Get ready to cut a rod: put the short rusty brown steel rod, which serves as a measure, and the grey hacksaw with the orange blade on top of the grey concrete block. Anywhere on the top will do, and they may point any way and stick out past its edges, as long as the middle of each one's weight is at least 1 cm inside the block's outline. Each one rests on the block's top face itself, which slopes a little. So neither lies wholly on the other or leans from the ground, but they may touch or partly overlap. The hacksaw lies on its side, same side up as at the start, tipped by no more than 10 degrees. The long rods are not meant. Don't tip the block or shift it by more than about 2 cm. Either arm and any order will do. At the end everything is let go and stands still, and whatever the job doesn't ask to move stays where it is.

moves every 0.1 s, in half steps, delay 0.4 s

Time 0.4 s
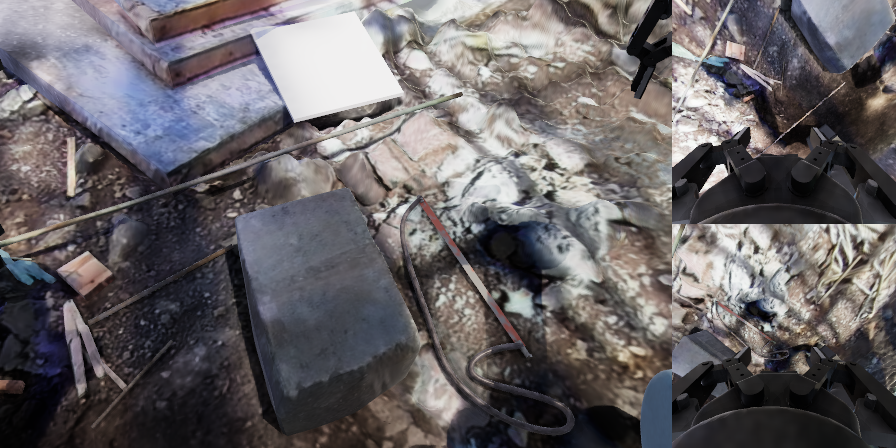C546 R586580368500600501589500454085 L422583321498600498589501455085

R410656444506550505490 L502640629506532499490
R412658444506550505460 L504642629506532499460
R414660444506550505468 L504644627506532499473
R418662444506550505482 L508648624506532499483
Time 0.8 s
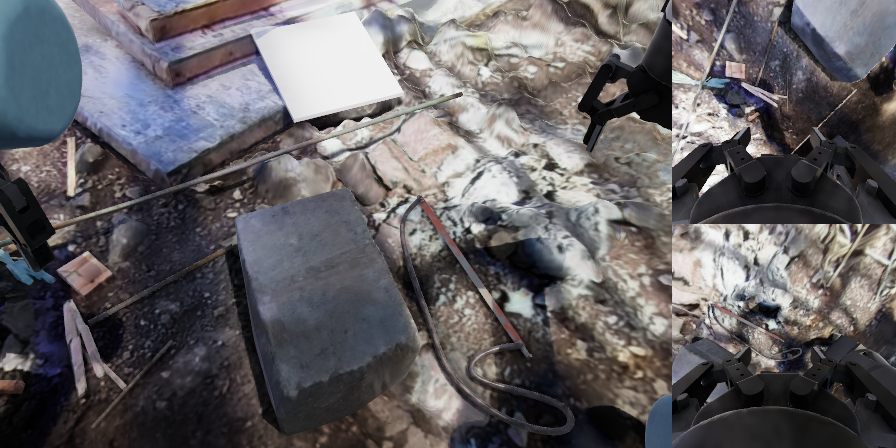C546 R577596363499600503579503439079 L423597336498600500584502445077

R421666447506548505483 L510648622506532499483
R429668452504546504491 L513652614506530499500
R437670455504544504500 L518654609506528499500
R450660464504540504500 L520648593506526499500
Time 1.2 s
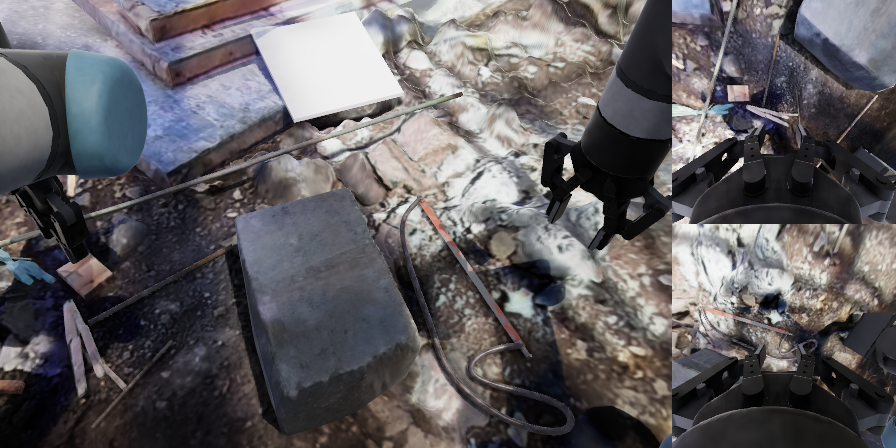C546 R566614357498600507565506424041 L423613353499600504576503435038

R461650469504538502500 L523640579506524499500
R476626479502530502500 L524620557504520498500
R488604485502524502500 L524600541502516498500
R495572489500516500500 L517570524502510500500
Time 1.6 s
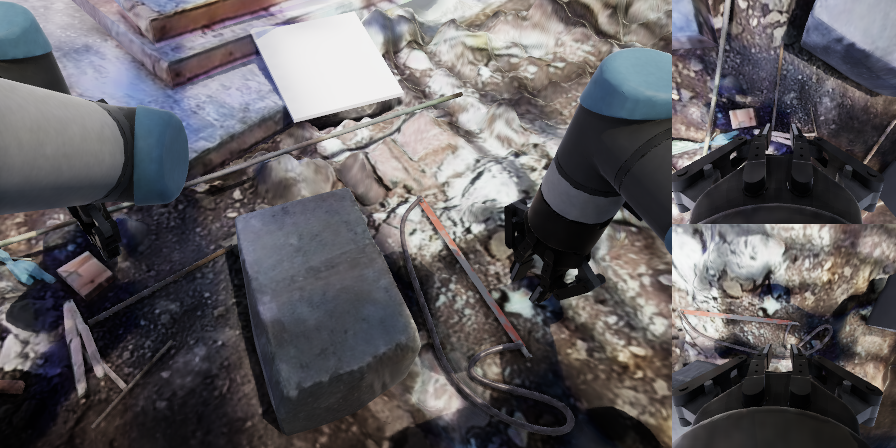C546 R557634352497600510549510413028 L425631367500600507567505426028

R499546492500510500500 L513546513500506500500
R501526492 L508526505
R503514492 L504514500
R503508492 L502508500
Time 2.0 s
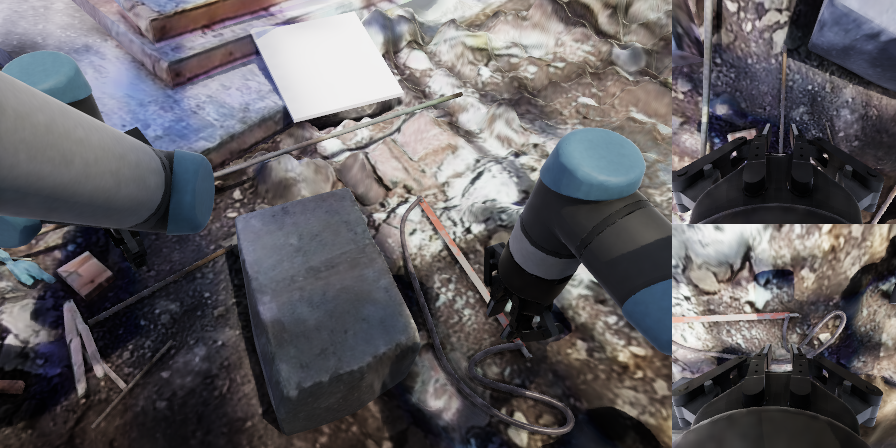C546 R553649350497599512536512408028 L427645375501600509560507420028

R503506492 L500506498
R503504494 L500504498
R502504496
hold
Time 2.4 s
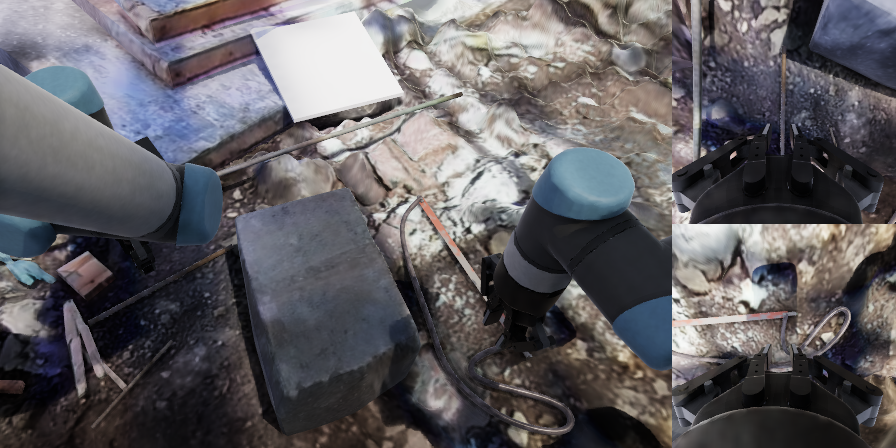C546 R552653350497599512533512406028 L428649376501600509559507419028

hold
hold
hold
hold
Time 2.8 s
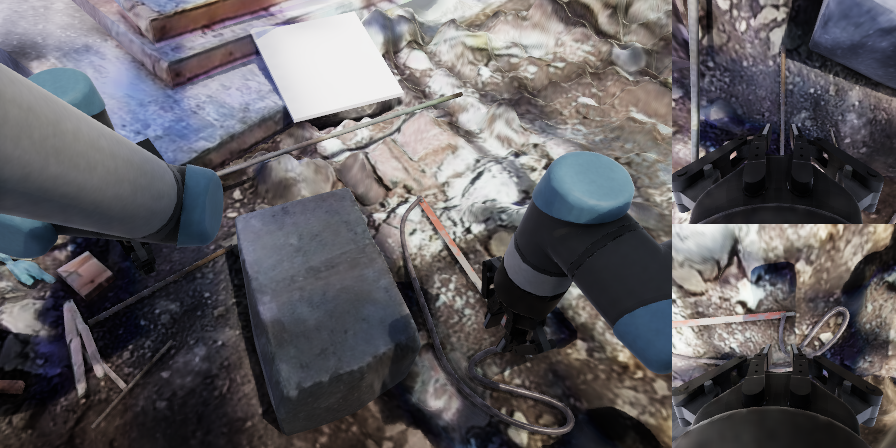C546 R553654349498599512533512406028 L428650376501600509559507419028

R500512502 L504514502
R500528502 L509530507
R502552502 L517554514498500498500
R502572502500498500500 L520572518
R502574502 L520576518498498496500
R502570502 L518574518
R502554502 L513556513
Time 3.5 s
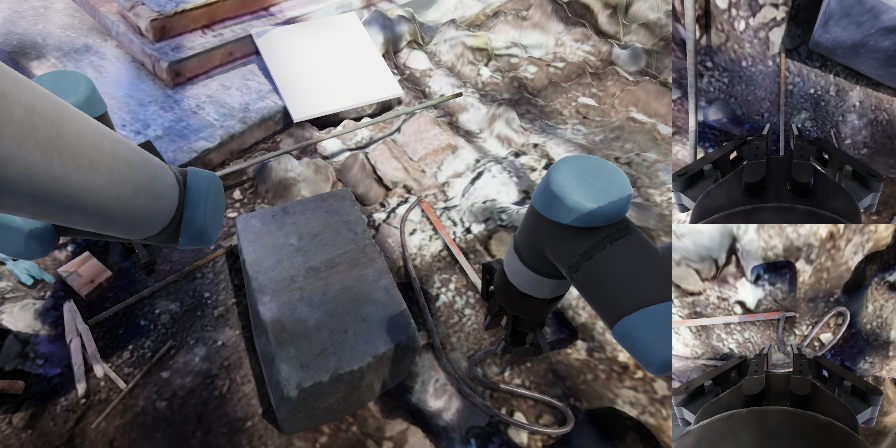C546 R553655349498599511533512406028 L429651376501600509559507419028

R502540502 L509542511
R500526500 L505528507
R500518500 L503518506
R500512500500500502489 L504512504500500498488
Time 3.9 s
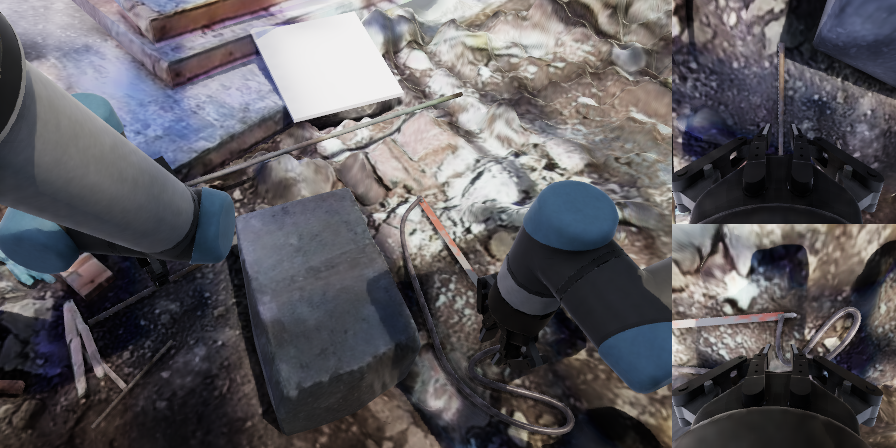C546 R553664350498599512534512407028 L431660378502600508559505419028

R500508500500500502489 L502508504500500498488
R500504500500500502489 L502504504500500498488
hold
hold
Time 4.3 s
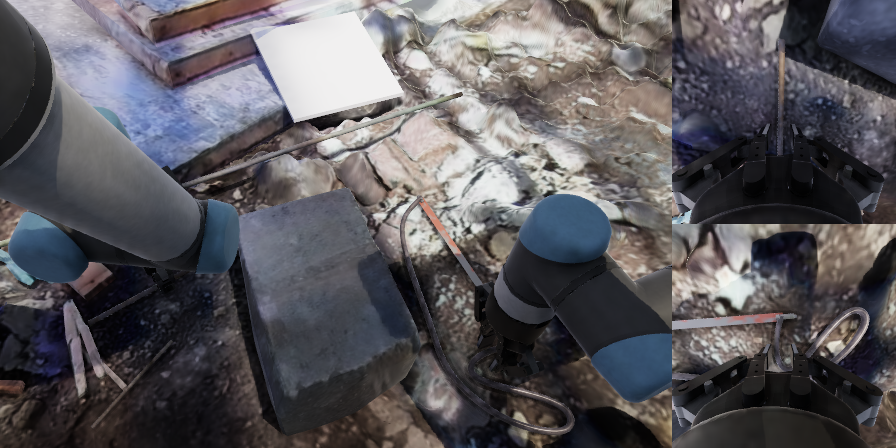C546 R553667350498599512534512407028 L432664379503600508559505420028

hold
hold
hold
hold
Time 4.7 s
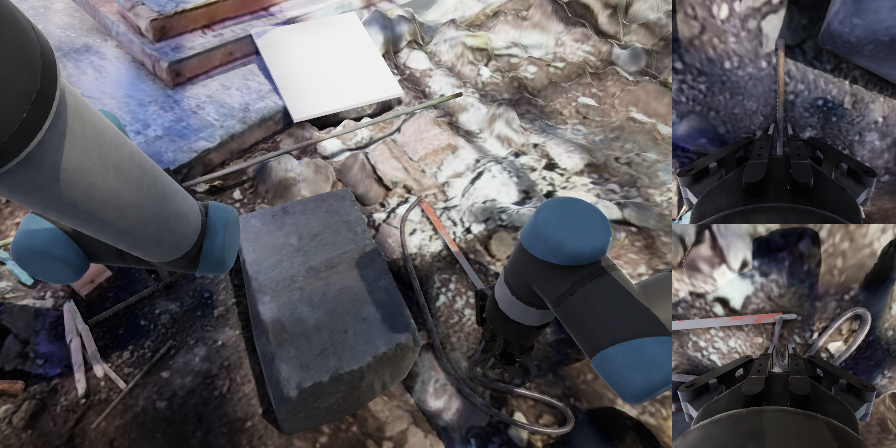C546 R553668350497599512534512407017 L432665379503600508559504419016

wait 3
R500500500500500500495 L500500498500500500494
R500500500500500500495 L502500498500500500494
R500500500500500500489 L500500498500500500489
R500500500500500500489 L500500498500500500489
R500500500500500500493 L500500498500500500494
R500500500500500500494 L500500498500500502495
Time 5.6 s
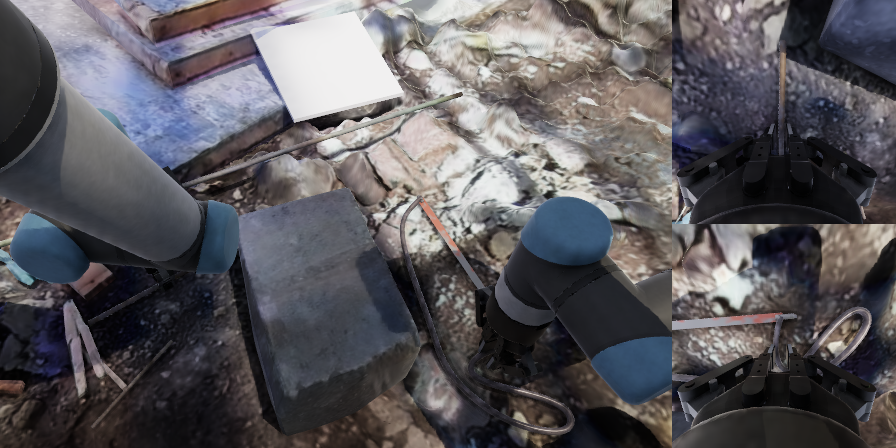C546 R553668350497599511534512407017 L432665380504600508559504420016

R500480500500500500490 L500492498500500502491
R500462500500500500490 L500484498500500502491
R500424500500500500490 L500466498500500500491
R500390502 L500450500
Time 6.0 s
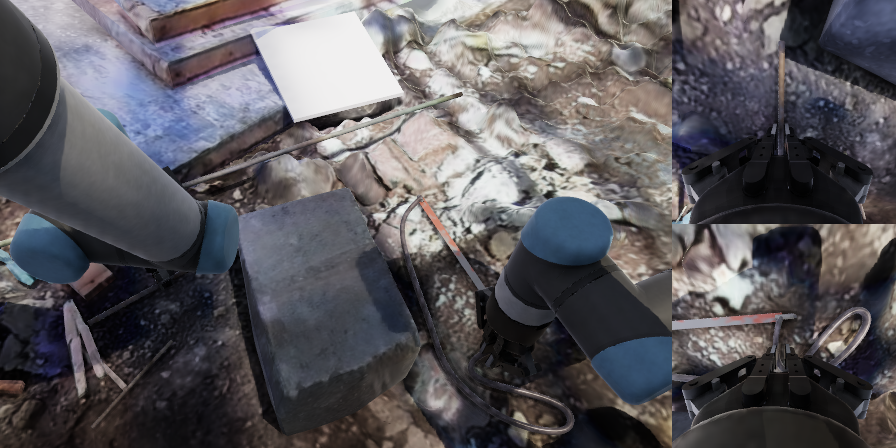C546 R553668350497599511534512407010 L432665380504600508559504420009

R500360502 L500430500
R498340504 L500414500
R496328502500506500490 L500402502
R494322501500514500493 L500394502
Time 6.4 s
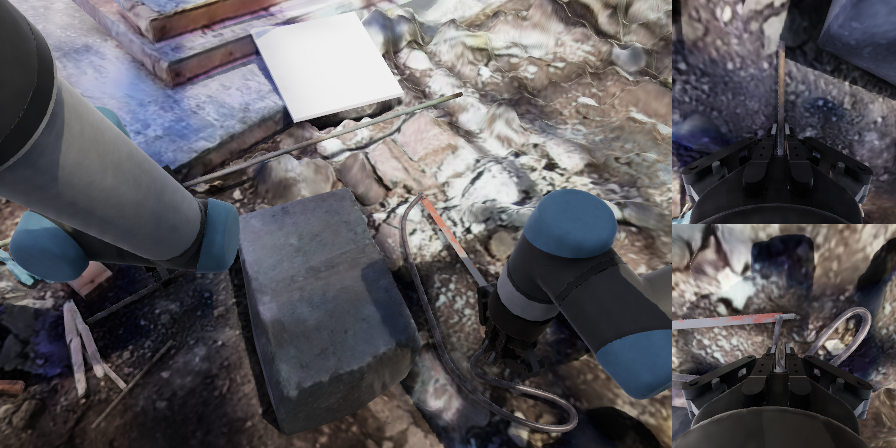C546 R553664349497599511534511407010 L432663379503600508559504420009

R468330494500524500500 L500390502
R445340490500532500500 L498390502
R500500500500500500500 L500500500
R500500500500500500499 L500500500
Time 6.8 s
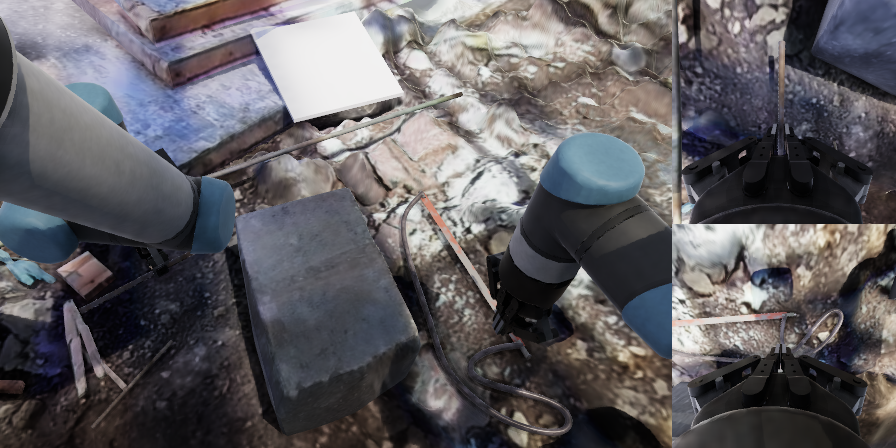C546 R553647350497599511533511406001 L432655379503600508559504420009

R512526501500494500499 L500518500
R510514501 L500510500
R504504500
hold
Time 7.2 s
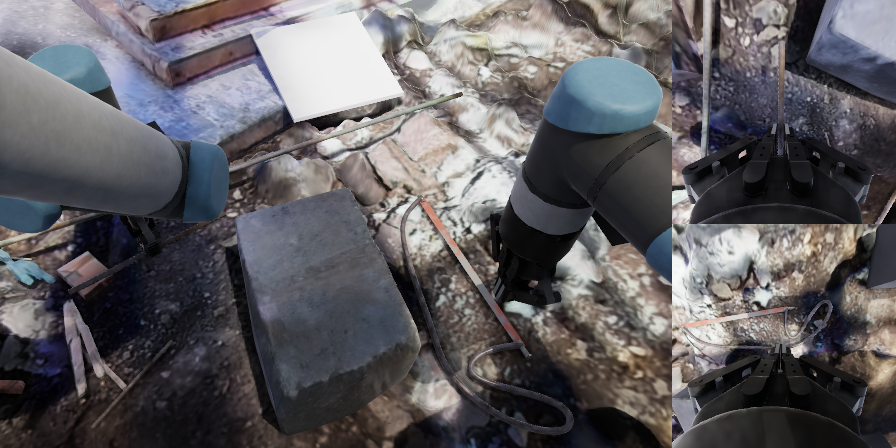C546 R550632349498599510526511404001 L432645379503600508559504420009

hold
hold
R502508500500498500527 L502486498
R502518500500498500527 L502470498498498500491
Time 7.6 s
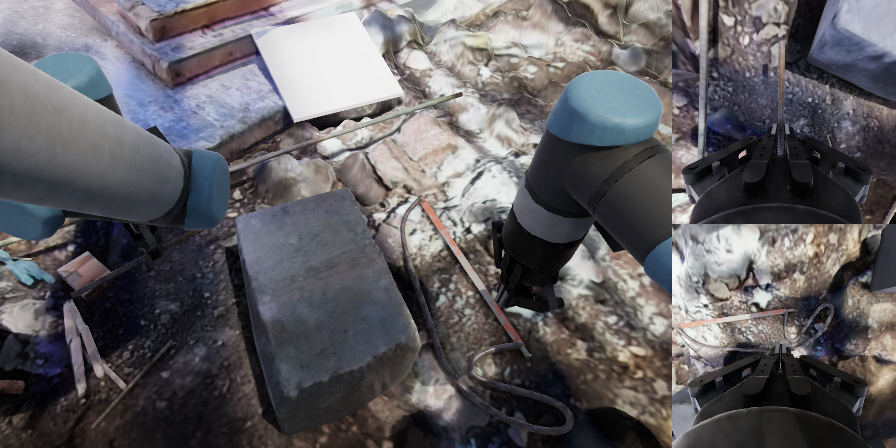C546 R551634350498599510528511404001 L432647379504600508559505420009

R504534500500496500527 L508434499498490500491
R504550498502496500527 L516402500498482498491
R506568499502494500516 L538376500498472498491
R508584499502494500500 L559362499500466498491
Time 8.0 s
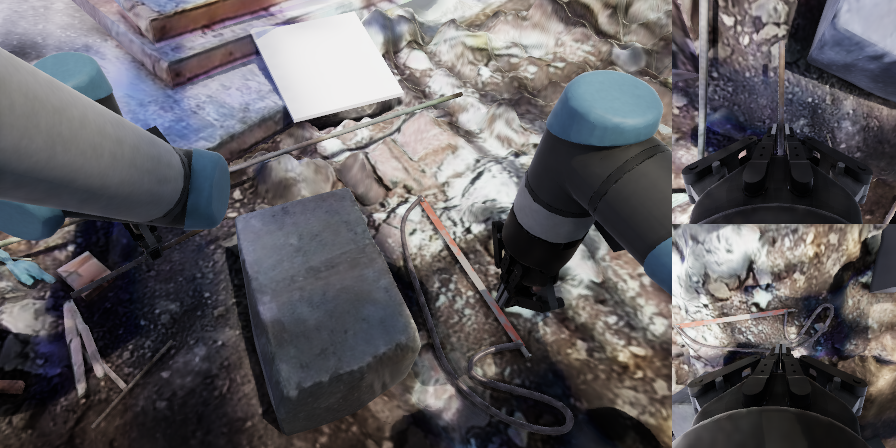C546 R551634350498599510528511405001 L432647379504600508559504420009

R508592499500494500500 L589374494500458496491
R508594499500494500500 L616392491500454496491
R508588499500494500500 L636424487500450496491
R508580499500494500500 L653452485500450496491
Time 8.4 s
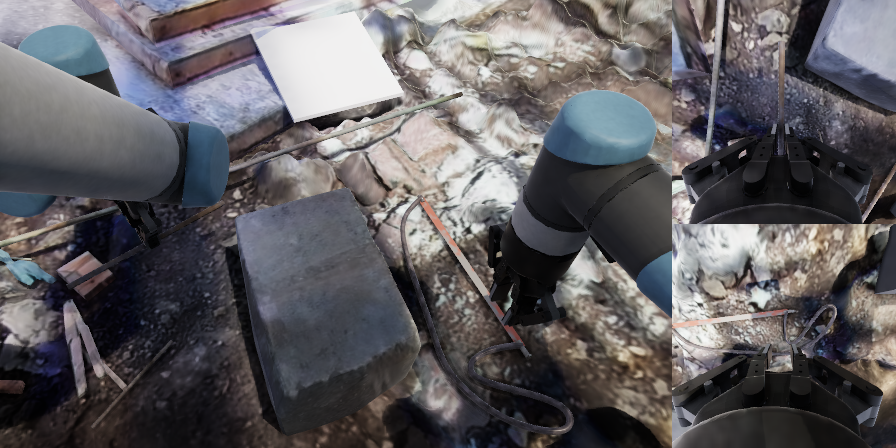C546 R551638350498599511529511405028 L433640378504600507563503422009

R506566499 L661474484500450496491
R506554499 L665490482500450496491
R504536498 L659500482500454496491
R502524498 L651504483500456496491
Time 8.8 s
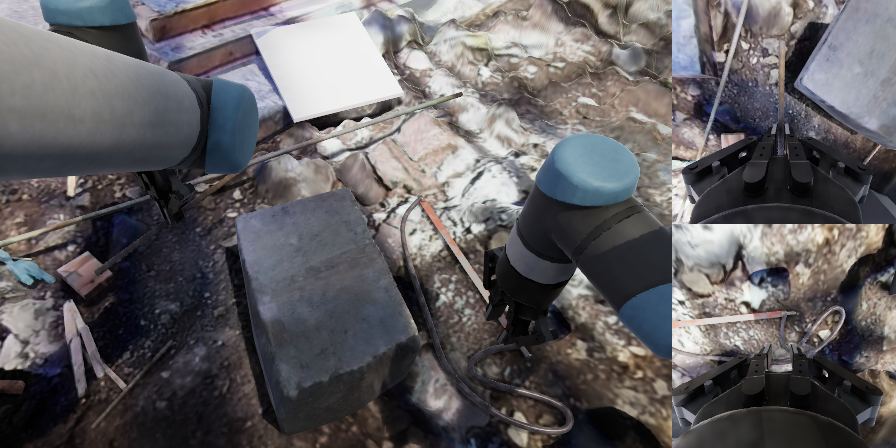C546 R552651350497599511532511406028 L446626377504600507577501437009

R502512498 L629506484500464496491
R500506498 L608506486500470498491
L574506490500480498491
L545504493500488500491
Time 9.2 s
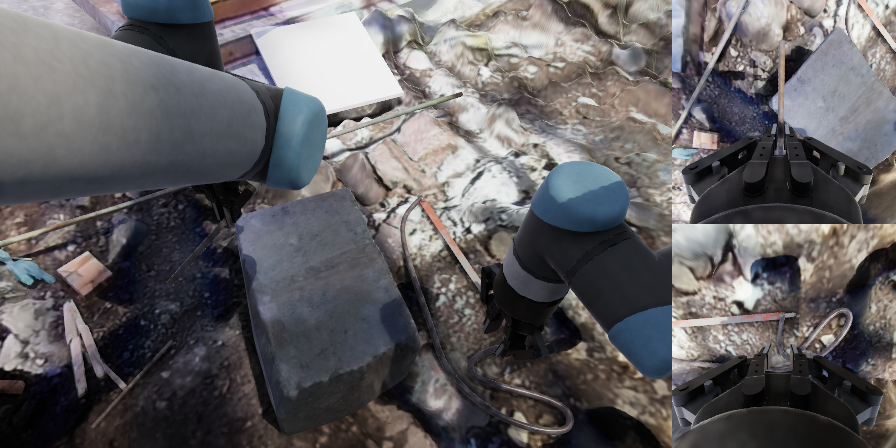C546 R553657350497599511533511406028 L465624375504600507589500454009

L525502497500494500491
L512500499
L506500501
hold
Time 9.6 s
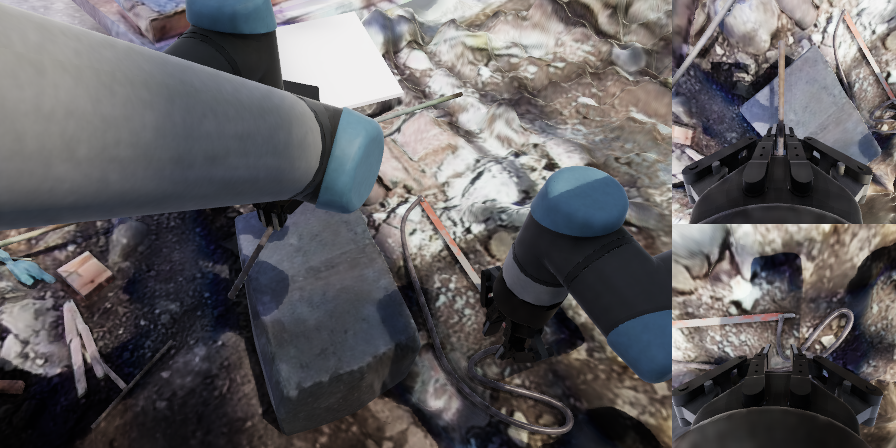C546 R553658350497599511533511406028 L479625374504600508594499466009

hold
hold
hold
hold
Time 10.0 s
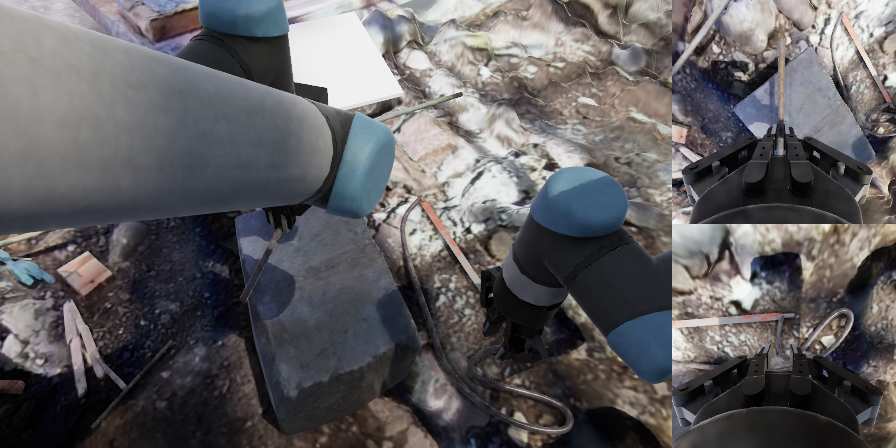C546 R553659349497599511533511406028 L481625373504600508595499468009

hold
R500516502 L500512500
R500532502 L500524502
R500548504 L502538502
R500558504500498500500 L502548502
R500552504 L500544502
R500542504 L500538500
R500530502500498500489 L500530500
R502522502500500500489 L498524498
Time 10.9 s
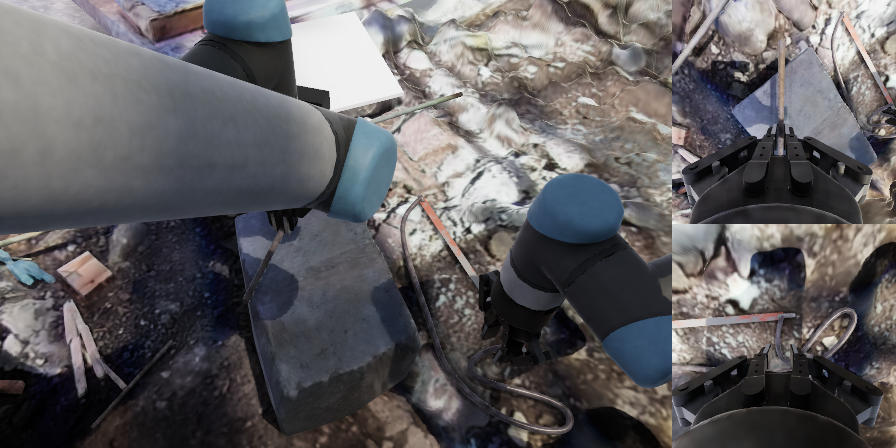C546 R553662350497599511533511406028 L482627374504600508595499468009

R502514502500500500489 L498516498
R502510502 L498512498
R502506502 L498508498
L498506498
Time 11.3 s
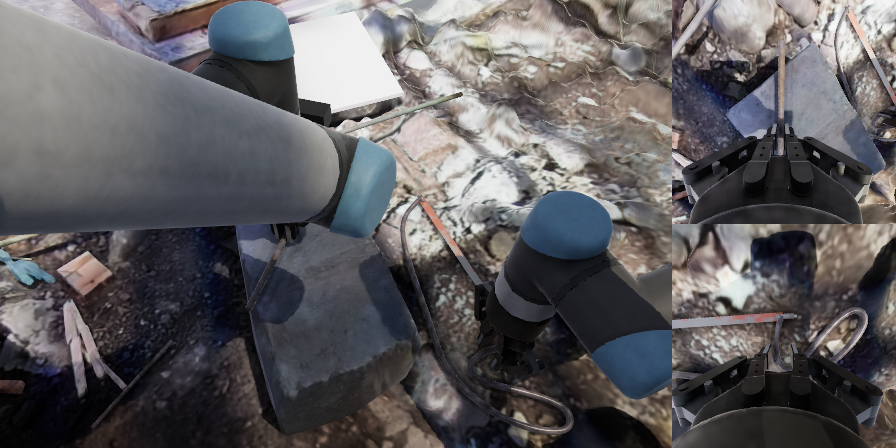C546 R553667350497599511534511407028 L482632375504600508595499468009

L498504496
L498504496
L498502498
hold
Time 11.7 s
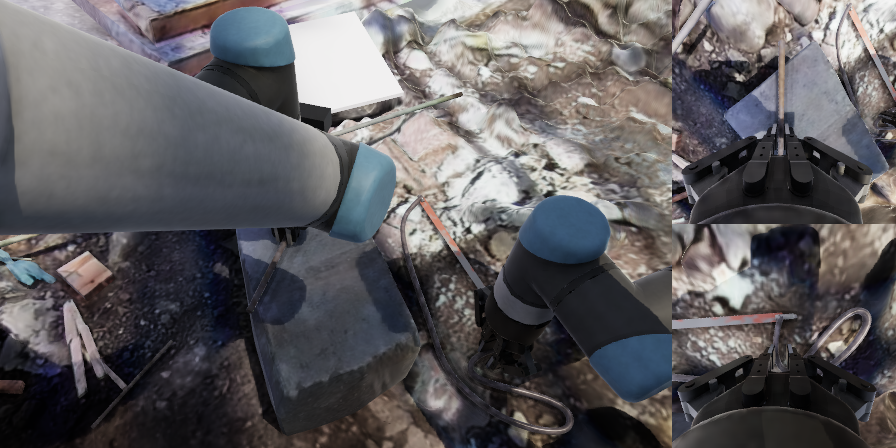C546 R553668350497599511534511407017 L482633375504600508595499468009

hold
hold
R500500500500500500495 L500498500500500500519
R500500500500500500495 L500498500500500500519
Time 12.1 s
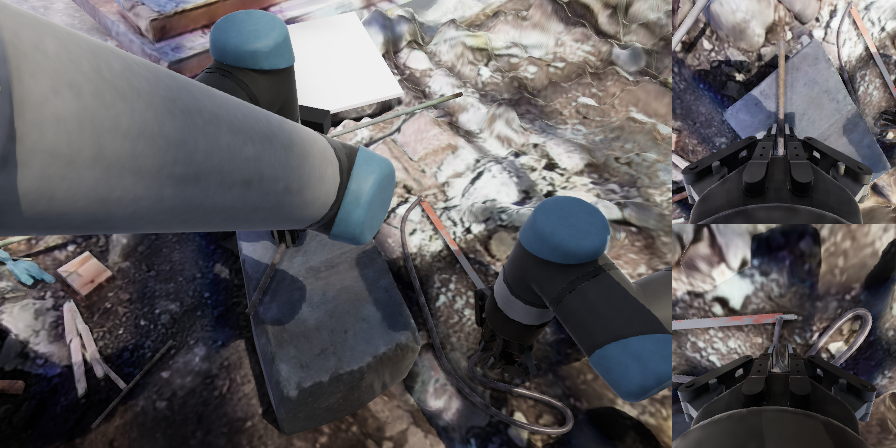C546 R553669350497599511534511407017 L482634374504600508595499468009

R500500500500500500489 L500498500500500500519
R498500500500500500489 L500498500500500500519
R498500500500500500493 L500482500500500500510
R498500500500500500494 L498466498
R500498498500500500490 L493430493
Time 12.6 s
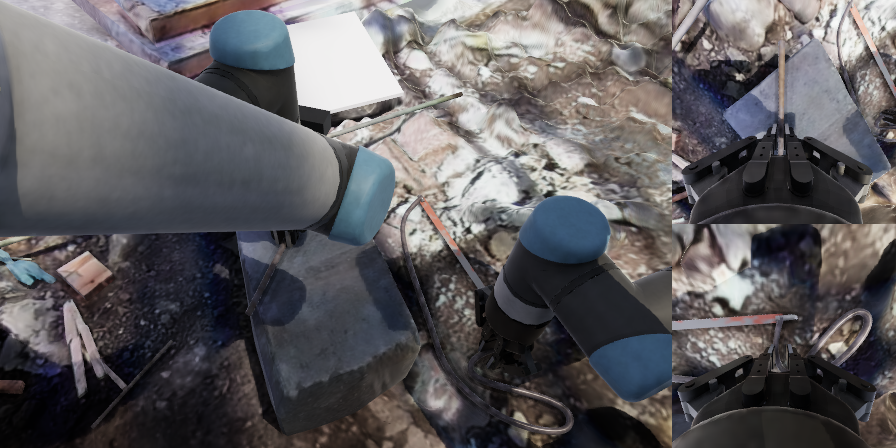C546 R553669350497599511534511407015 L482634374504600508595499468013

R500498500500500500490 L487400490
R500498500500500500490 L456384481
L427378470
R500492500 L392398460502500498540
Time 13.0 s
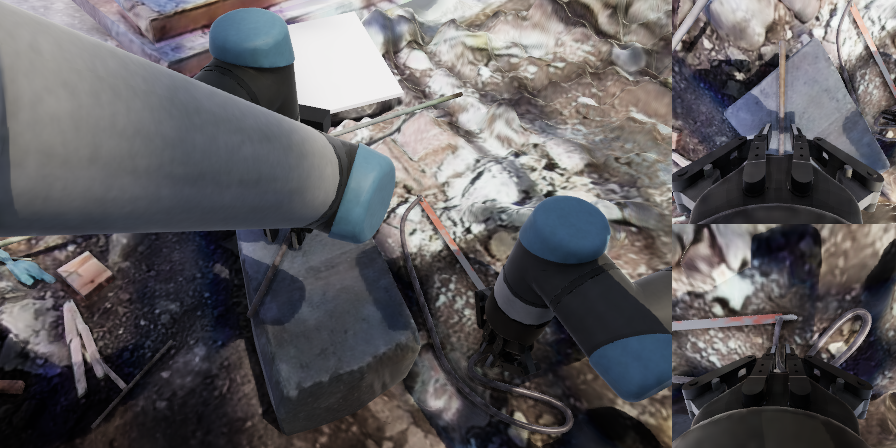C546 R553669350497599511534511407010 L481632374504600508595499468028

R500488500 L364422453502500498540
R500480500 L347444447500500500540
R500474500 L335460443500500500540
R500472500 L330468441500500500540
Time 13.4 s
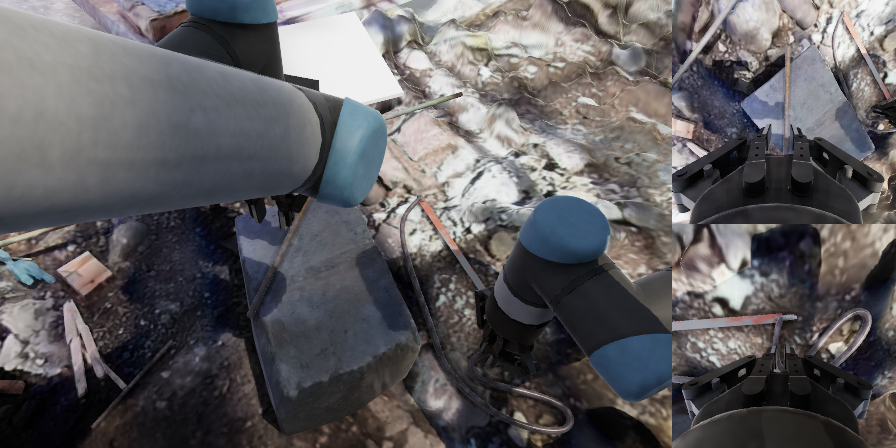C546 R553669350497599511534511407010 L477620372504600507595499468028

R500470500 L328472440500500500527
R498476500 L339476444500500500517
R498484502 L349478447500500500516
R498490502 L374482456
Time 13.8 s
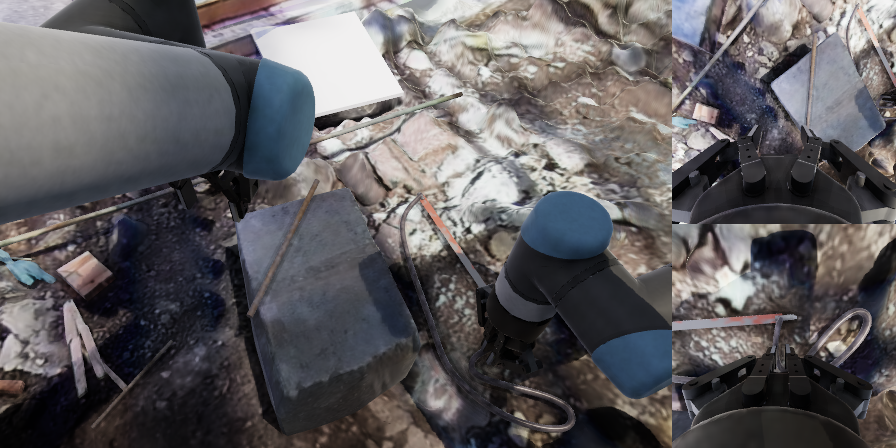C546 R553667350497599511534511407010 L459613366504600508595499468063

R498494502 L396486462
R498496504 L430490474
R498496504 L456494483
R498498504 L477496489
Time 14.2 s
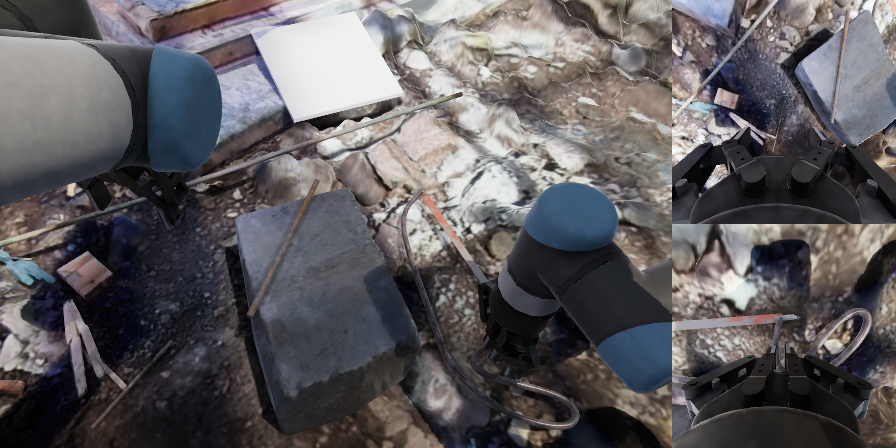C546 R553664350497599510534511407010 L440610359504600508595499468085

L489496495
L494498495
L498498498
hold
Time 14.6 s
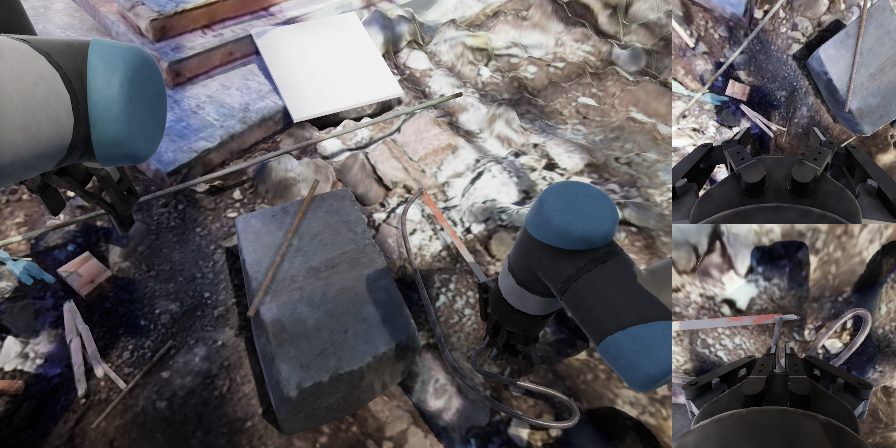C546 R553664350497599510534511407010 L430609356504600507595499468085

hold
hold
hold
R502488498
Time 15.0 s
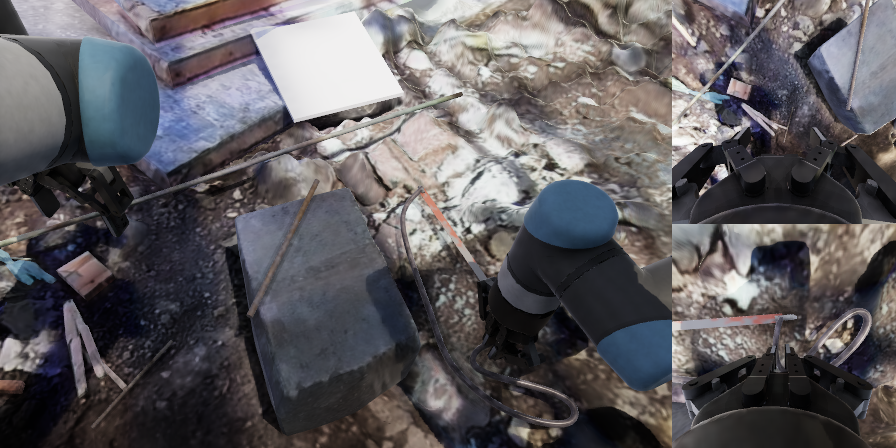C546 R553663350497599511534511407010 L429608355504600508595499468085

R502476498
R502454498
R502434498
R500408500
R500388500
R500370500500508500490
R502358498500512500490
R491352495500520500490
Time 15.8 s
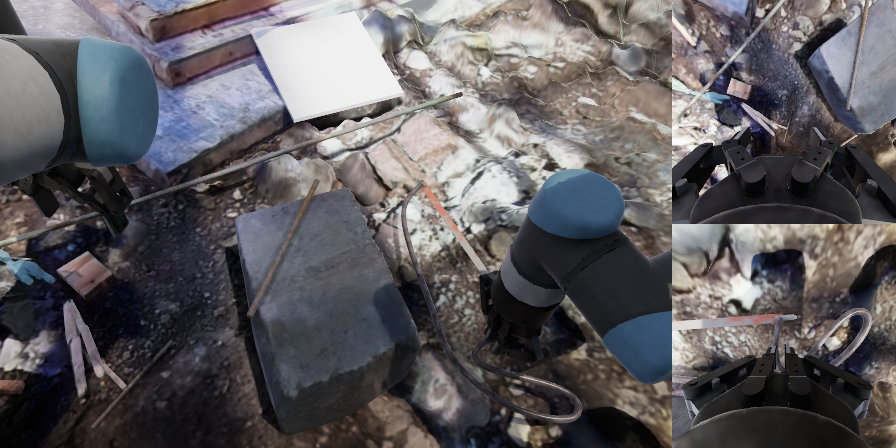C546 R553659350497599511534511407010 L429608355504600508595499468085

R481350494500524500490
R451368486500530500490
R424386481500532500490
R396420476498536500490
